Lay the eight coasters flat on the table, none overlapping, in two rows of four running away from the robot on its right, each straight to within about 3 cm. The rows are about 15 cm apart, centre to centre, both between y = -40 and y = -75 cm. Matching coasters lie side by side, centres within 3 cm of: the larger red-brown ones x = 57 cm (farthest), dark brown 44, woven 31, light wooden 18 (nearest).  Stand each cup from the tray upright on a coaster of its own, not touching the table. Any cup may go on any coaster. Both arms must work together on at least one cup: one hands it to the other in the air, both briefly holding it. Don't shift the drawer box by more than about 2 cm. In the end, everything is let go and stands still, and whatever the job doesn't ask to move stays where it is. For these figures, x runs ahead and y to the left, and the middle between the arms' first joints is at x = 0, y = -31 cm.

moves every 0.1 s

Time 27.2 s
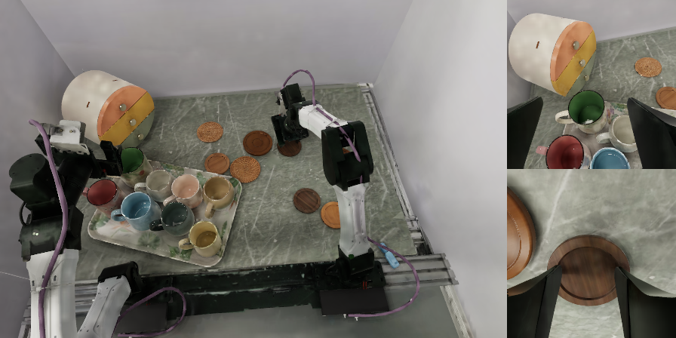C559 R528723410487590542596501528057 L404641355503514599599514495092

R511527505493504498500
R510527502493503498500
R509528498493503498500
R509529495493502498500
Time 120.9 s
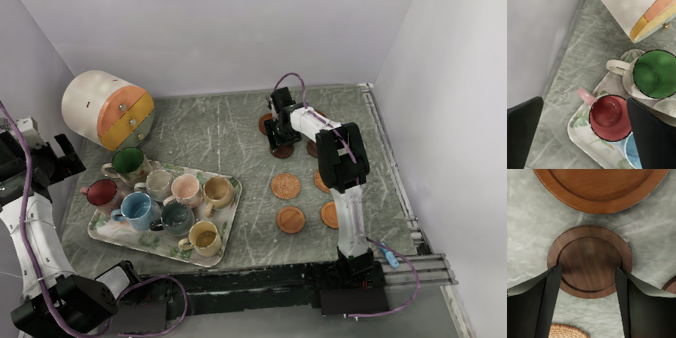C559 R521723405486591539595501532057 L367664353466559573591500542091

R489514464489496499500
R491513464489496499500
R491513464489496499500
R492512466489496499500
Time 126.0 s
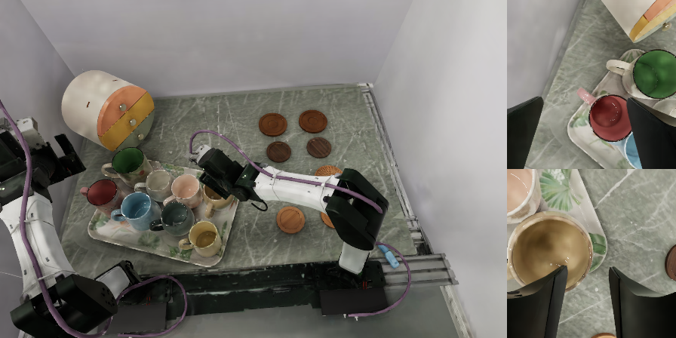C559 R473697358460570559562473573044 L367664353466559573591500542091

R497485504504500503500
R498492503502500502500
hold
R499502501
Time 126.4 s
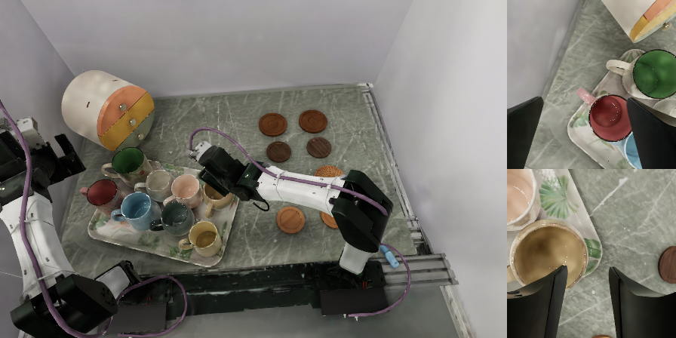C559 R472694359458567562563472572044 L367664353466559573591500542091

R499502500
R499502500
R499502500
R499502500
R499502500
R499502500
R499502500
R500503500
R500503500
R500504500
R500504500
R501504499
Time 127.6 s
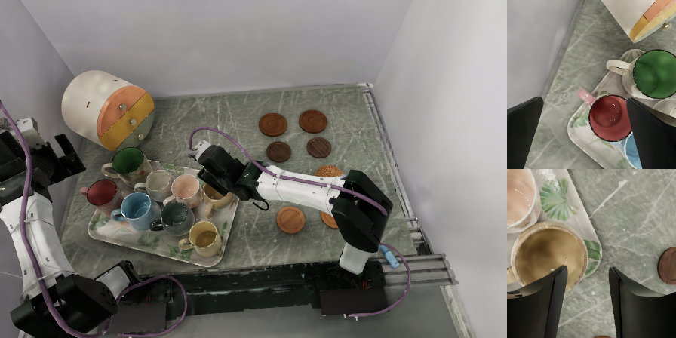C559 R472693359458566562563472572044 L367664353466559573591500542091

R501504499
R501503499
R501502499
R500507502
R499511505
R499517508
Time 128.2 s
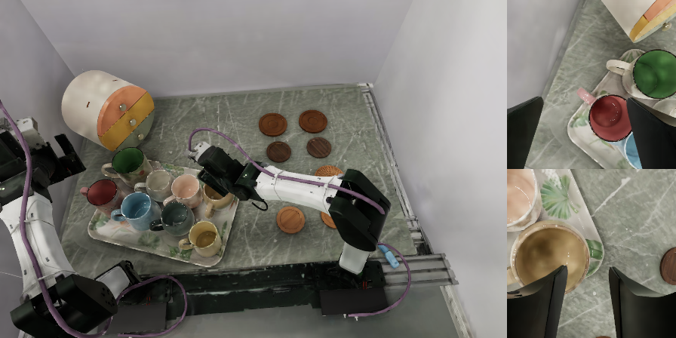C559 R472695359459568561562473573044 L367664353466559573591500542091

R498519510
R499521514
R501523515
R503527515
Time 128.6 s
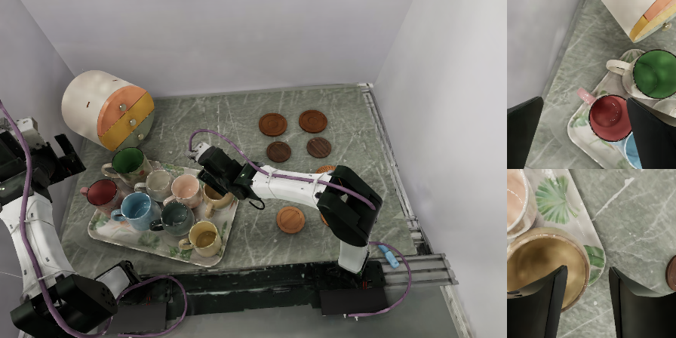C559 R471701362459568561563473573044 L367664353466559573591500542091

R504529514
R502520511
R501511507
R500503504502499501460
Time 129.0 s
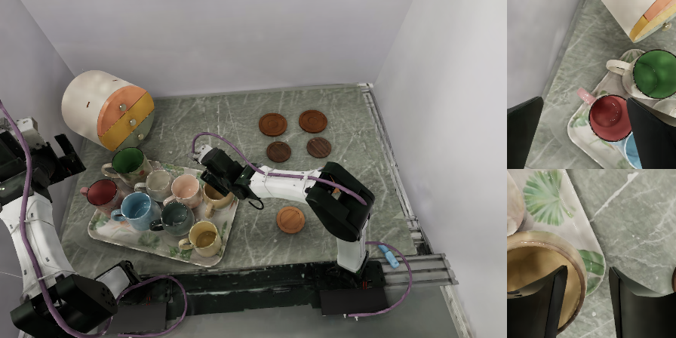C559 R471707365459568560563473573038 L367664353466559573591500542091

R501501502502499501460
R502502501502500500469
R503502502502500500493
R502502501502500500492
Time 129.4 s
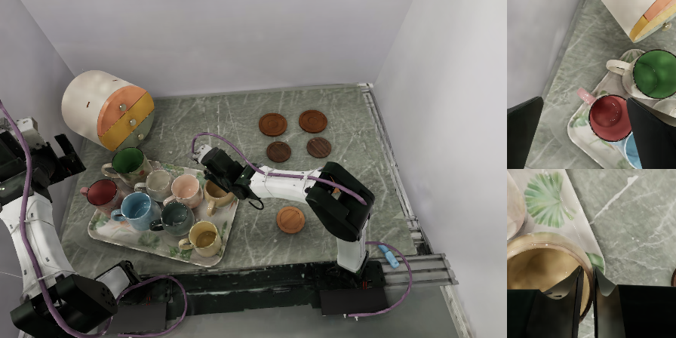C559 R471707365458568560562473574009 L367664353466559573591500542091

R503502501501501500492
R507486502
R510469503
R514449505500504500492
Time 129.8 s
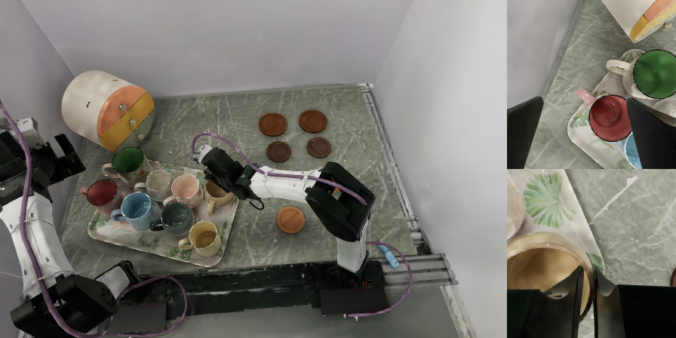C559 R472707365459569560562472574009 L367664353466559573591500542091

R516430507501507500492
R521426516503509502492
R513431516506508506492
R521441521506509507492
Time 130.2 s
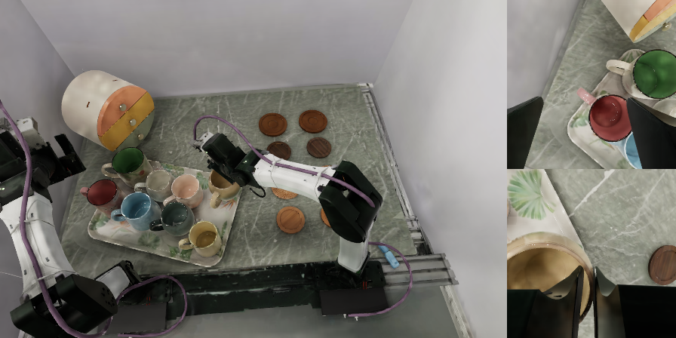C559 R477697368465572560564471571009 L367664353466559573591500542091

R529451524505510505492
R523458520504508505492
R524457524506508506492
R524455526507506508492
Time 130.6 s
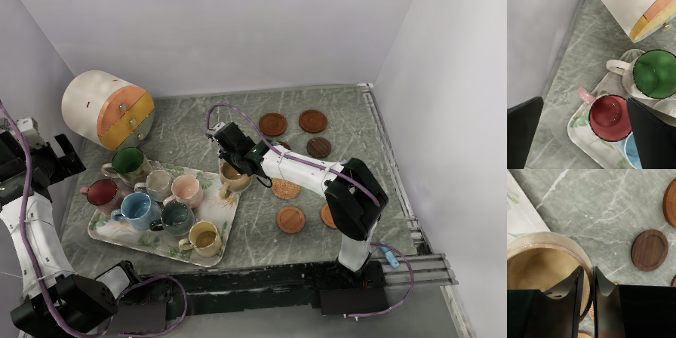C559 R486696374473574561569471566009 L367664353466559573591500542091

R528454530508506508492
R521455526508504508492
R522458526508504507492
R521462525508503507492
